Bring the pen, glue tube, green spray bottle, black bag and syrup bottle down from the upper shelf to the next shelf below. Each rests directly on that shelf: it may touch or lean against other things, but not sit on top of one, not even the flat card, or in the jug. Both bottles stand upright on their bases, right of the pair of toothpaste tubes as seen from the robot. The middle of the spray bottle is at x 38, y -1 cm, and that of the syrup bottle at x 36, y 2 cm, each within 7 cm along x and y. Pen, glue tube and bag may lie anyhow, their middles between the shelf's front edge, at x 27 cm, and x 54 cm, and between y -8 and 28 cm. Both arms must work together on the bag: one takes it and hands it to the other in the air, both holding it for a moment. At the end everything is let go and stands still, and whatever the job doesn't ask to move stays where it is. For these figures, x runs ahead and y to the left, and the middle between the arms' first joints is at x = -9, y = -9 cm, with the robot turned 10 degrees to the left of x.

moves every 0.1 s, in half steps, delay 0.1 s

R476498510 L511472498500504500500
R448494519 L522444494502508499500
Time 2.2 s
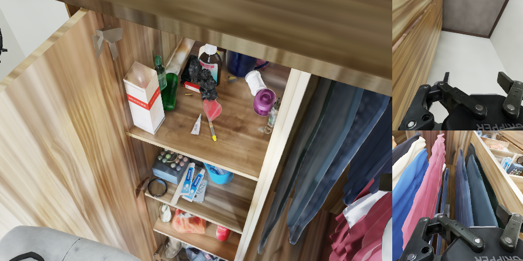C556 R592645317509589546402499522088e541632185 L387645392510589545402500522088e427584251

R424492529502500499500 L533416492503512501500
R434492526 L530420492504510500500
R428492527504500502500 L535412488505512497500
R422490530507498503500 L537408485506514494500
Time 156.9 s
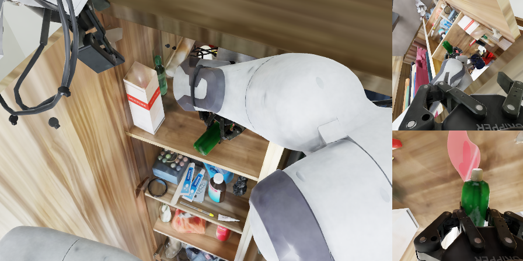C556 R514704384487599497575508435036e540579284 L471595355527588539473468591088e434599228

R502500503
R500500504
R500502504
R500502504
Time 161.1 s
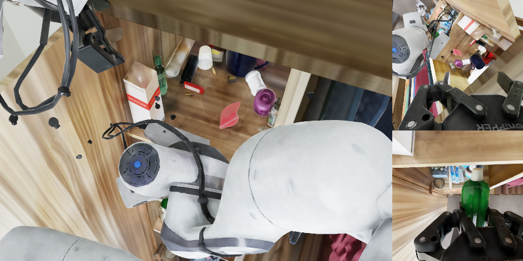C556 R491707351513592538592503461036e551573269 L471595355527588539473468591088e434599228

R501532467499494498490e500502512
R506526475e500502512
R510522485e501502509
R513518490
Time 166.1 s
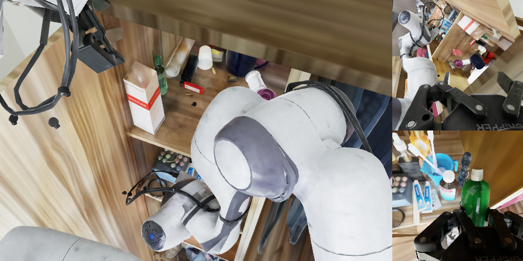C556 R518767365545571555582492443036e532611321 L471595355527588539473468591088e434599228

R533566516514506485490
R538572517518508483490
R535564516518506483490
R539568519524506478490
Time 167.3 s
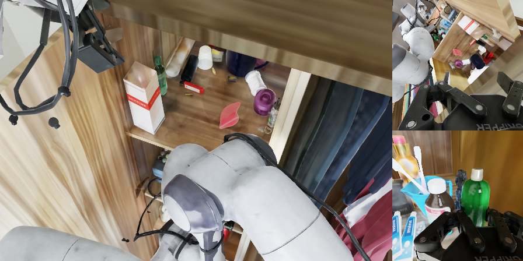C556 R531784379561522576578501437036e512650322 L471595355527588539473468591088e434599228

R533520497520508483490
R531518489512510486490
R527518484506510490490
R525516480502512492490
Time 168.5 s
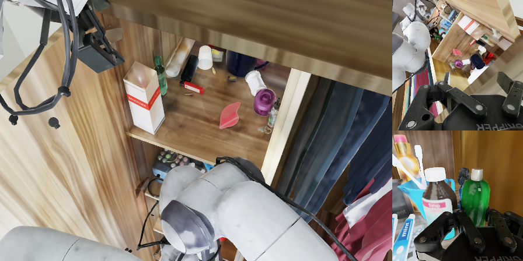C556 R533791382561512578578505438036e510665320 L471595355527588539473468591088e434599228

R524500474498510492490
R524500474498510492517
R522498478498508492517
R514498485498506492517
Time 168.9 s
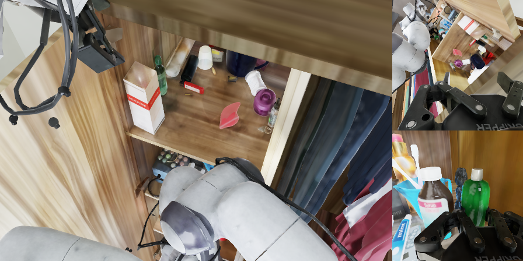C556 R534791380563512577577504436038e510665320 L471595355527588539473468591088e434599228

R507498491499502494514
R502500496
hold
hold
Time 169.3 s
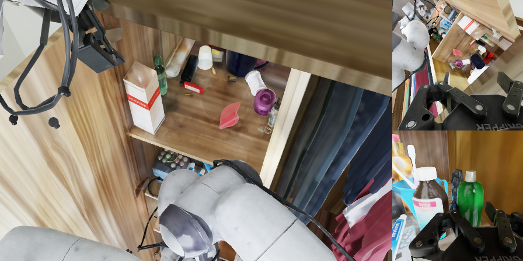C556 R535790379564510576576502435053e509666319 L471595355527588539473468591088e434599228

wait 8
R492502495
R486500492498500501500
R478498483493500504500
R470498473490498506500
R465494469485498509500
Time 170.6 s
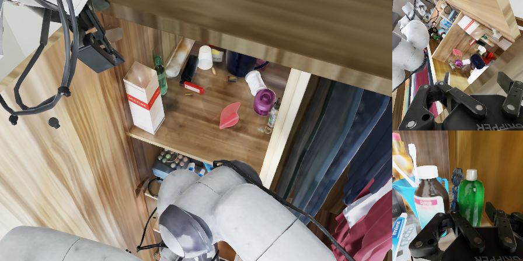C556 R534791377564511576576501435054e509665319 L471595355527588539473468591088e434599228

R466486467481498511500
R468476466475500513500
R472468465470502513500
R477454469465508512500
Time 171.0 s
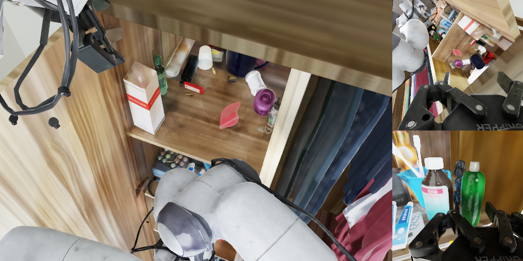C556 R528793373563521575577499436054e509660319 L471595355527588539473468591088e434599228

R483444471461512509500
R488430479455518503500
R492420486452520498500
R496404481454518497500
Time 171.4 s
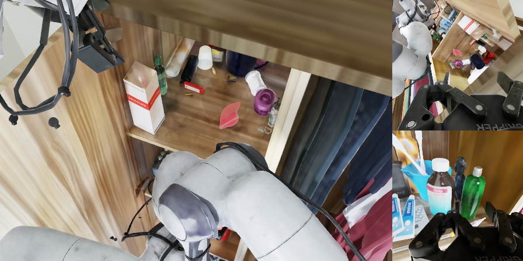C556 R524788371567533566573488432054e511650321 L471595355527588539473468591088e434599228

R501390474458516500500
R505374457461510505490
R508358444464506510490
R514346434469500514483
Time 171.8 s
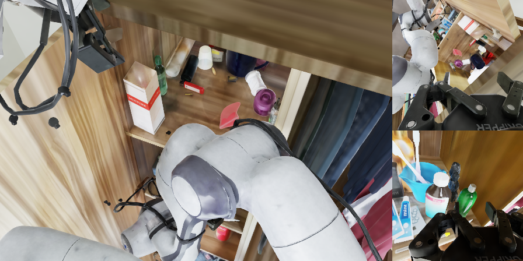C556 R522775369573544552566473430049e518634324 L471595355527588539473468591088e434599228

R520336428471498517491
R524374442479496512485
R525374441482496513492
R527374435483494515493
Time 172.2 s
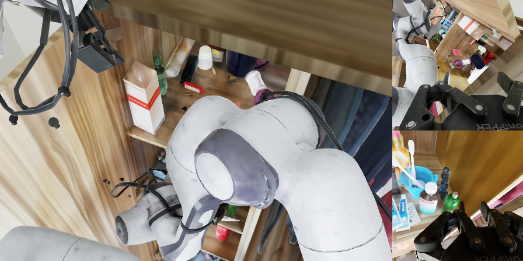C556 R522754361570556544567468434030e528610318 L471595355527588539473468591088e434599228

R523362428480494517492
R524346427481494518492
R528334430482492517485
R529370450491492512492
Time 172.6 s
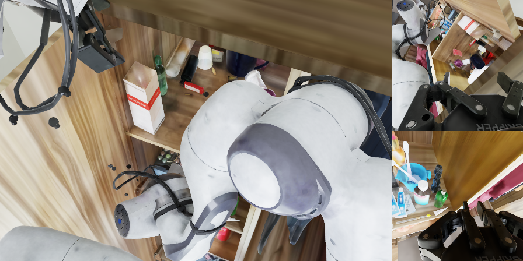C556 R522740352566565537570466437022e536595309 L471595355527588539473468591088e434599228

R533372450491492512493
R530414461495494508500
R525444476497496507500
R523468488
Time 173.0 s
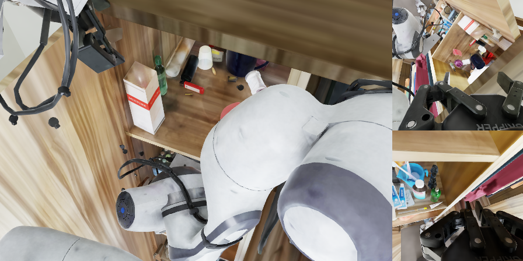C556 R523724346561571535573467441014e544581292 L471595355527588539473468591088e434599228

R518486491
R515494494
R513494495
R510492497
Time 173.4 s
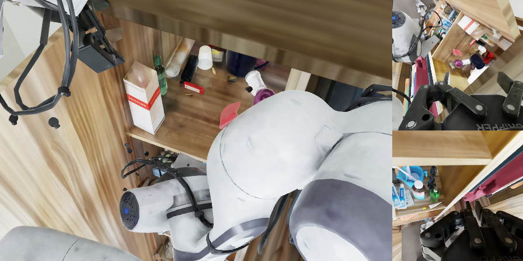C556 R525723345560572535574467441014e546579287 L471595355527588539473468591088e434599228

R509488499
R504488500
R501490502
R500494500
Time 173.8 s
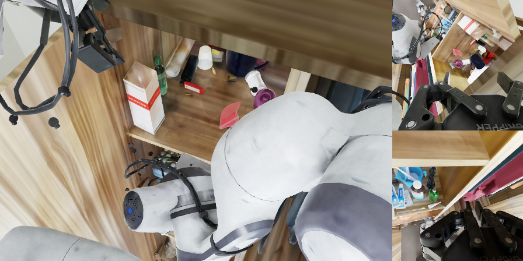C556 R526722345560572536574468441014e547578286 L471595355527588539473468591088e434599228

hold
hold
R497504499
R497504499
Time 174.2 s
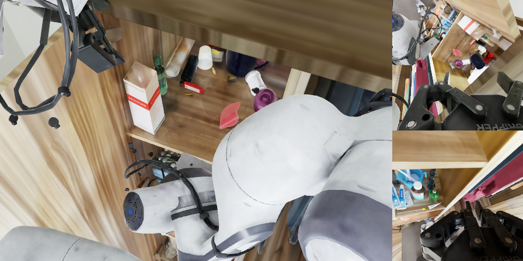C556 R526721345560572536574468441014e547577285 L471595355527588539473468591088e434599228

R497504499
R498504501
R498504501
R498504501
R498504501
R498504501
R498504501
R498504501
R498504501
R498504501
R496502500501502502500e499502505
R490496503504510507500e502500499
R484486507509522515500e508494490
R475472513516538527500e514490477
R467456522524552537500e520484460
R462438530533564543500e522478440
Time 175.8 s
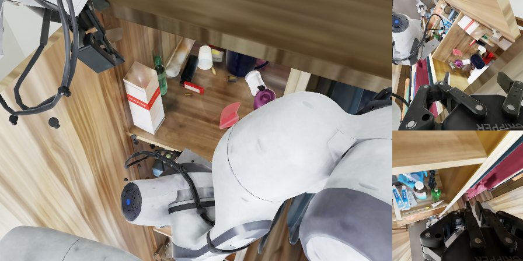C556 R523721345557576531569475432014e547577284 L471595355527588539473468591088e434599228

R458420539540574548500e520476420
R455406545546584554500e515476405
R453396554551592558500e507478394
R455390564554598559500e490484385
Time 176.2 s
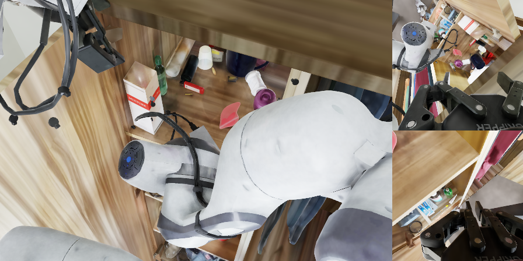C556 R514711351544587522535506407014e549575276 L471595355527588539473468591088e434599228

R462390576556606560500e469492381
R471392587558614559500e445504384
R480398596558616554500e424514392
R489410599557616550500e406526405
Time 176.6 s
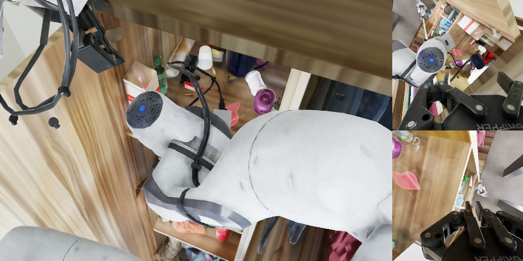C556 R505696362525594524474531408014e546574264 L471595355527588539473468591088e434599228

R499426603555614546500e389538419
R511444605553614543500e376550436
R527464607551612539500e366560454
R543484607548608537500e361570473
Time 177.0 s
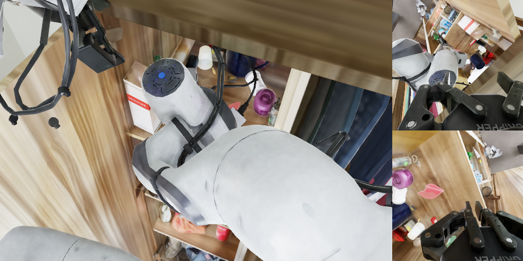C556 R502688378514593535420531448014e533578257 L471595355527588539473468591088e434599228

R556502606544606532500e361580494
R570520602541600527500e364586511
R578534596538596524500e372590527
R584546587534588522500e383592537
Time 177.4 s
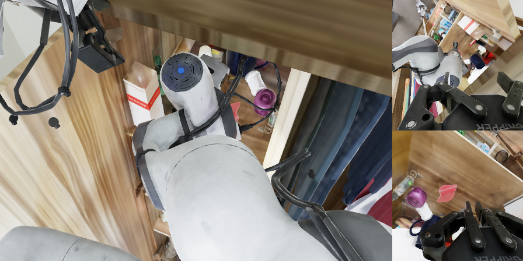C556 R508689390514589543402518494014e520585258 L471595355527588539473468591088e434599228

R587552576529580518500e396590544
R583552565526570512500e411586546
R574548554522560510500e427578541
R558538542518548508500e442566535
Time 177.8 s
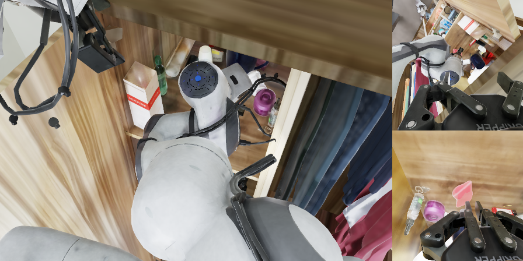C556 R522698401521586547407503537014e508595266 L471595355527588539473468591088e434599228

R538526533514534503500e455552522
R521512523511520498500e467538511
R506502518508512498500
R501498513506508499500
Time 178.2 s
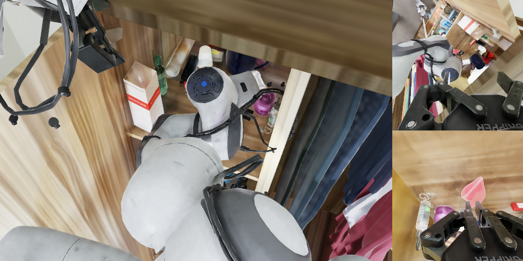C556 R527702403525584548412499548014e504599269 L471595355527588539473468591088e434599228

R500498512505506497500
R502498511505506497500
R502498511505506497500
R503500510504504495500
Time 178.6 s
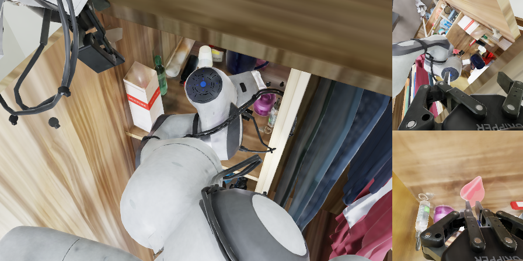C556 R526702404525584548413498549014e504600269 L471595355527588539473468591088e434599228

R504500507
R503502505
R502502503
hold
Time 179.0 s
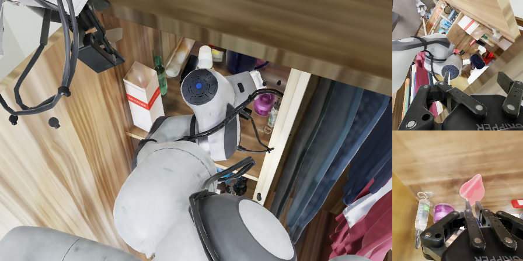C556 R527702405528582549413500550014e502602269 L471595355527588539473468591088e434599228

hold
hold
hold
R498500497
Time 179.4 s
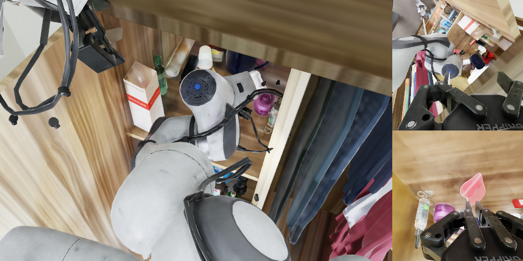C556 R527702405529582550414500550014e501603269 L471595355527588539473468591088e434599228

R497500495
R497500495
R495506496490500506500
R493512497483500510500
R494516501478498513500
R493510504482496513500
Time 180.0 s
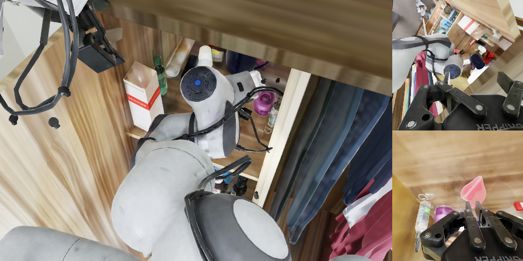C556 R527703404528585545414501552014e501603270 L471595355527588539473468591088e434599228

R493510504487494510500
R491512501491494508500
R490514494492494507500
R490510494493494504500
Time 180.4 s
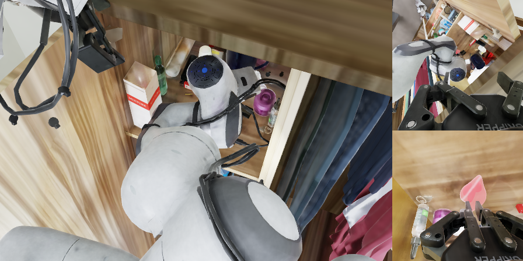C556 R527705406525588540415500552014e503601274 L471595355527588539473468591088e434599228

R492504495495494503500
R493500497497494502500
R493498497497494502500
R495498496497494502500
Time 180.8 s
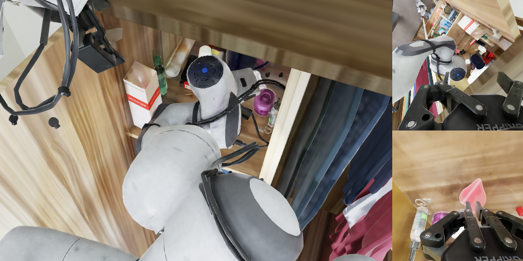C556 R527706405524588540414500552014e504601275 L471595355527588539473468591088e434599228

R496498498
hold
hold
hold
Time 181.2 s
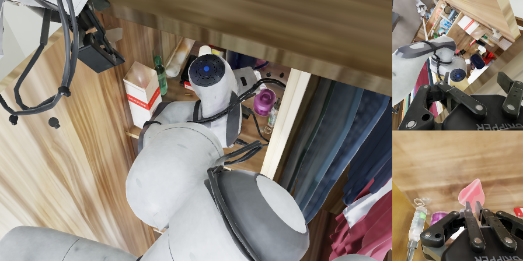C556 R526706405522589539413500550014e505600275 L471595355527588539473468591088e434599228

hold
hold
R503502498
R503502498
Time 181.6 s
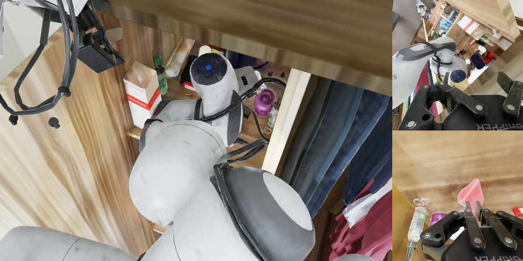C556 R526706405522590539413500549014e506599275 L471595355527588539473468591088e434599228

R504500500
R504504500
R504504500
R504504500
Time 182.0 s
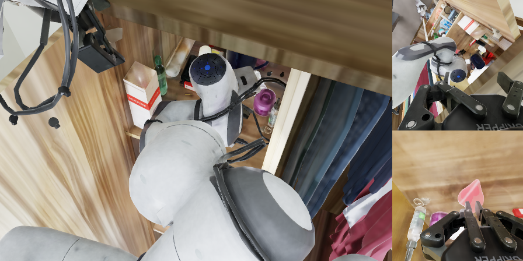C556 R526706405522590539413500549014e506599276 L471595355527588539473468591088e434599228

R505502501
R504500502
R503500501
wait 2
R507522512
R507526512
R508524514
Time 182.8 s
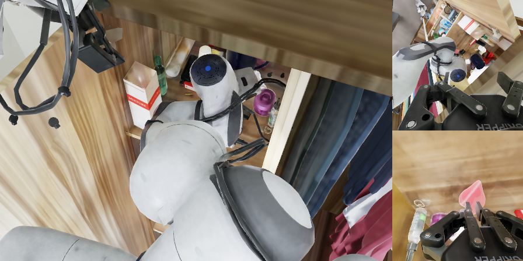C556 R527708405522589539413500549014e506599276 L471595355527588539473468591088e434599228

R504518511
R501512509
R497510507
R494510506
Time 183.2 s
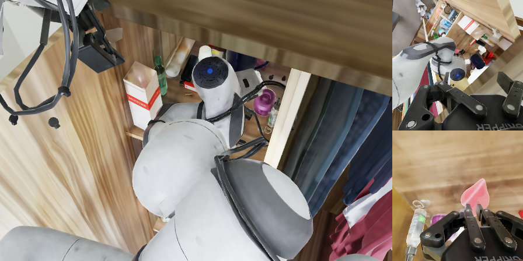C556 R528709406523589539413500550014e506600278 L471595355527588539473468591088e434599228

R492510507500496500500
R489510509500492500500
R486510511500486500500
R479508512498480501500
R477508512497476502500
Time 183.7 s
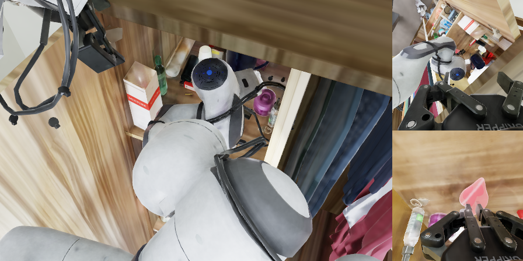C556 R527709407522588541412500547014e506600279 L471595355527588539473468591088e434599228

R470506508495474503500
R465508512495468503500e534476526
R460508515496464505500
R462506511494468506500
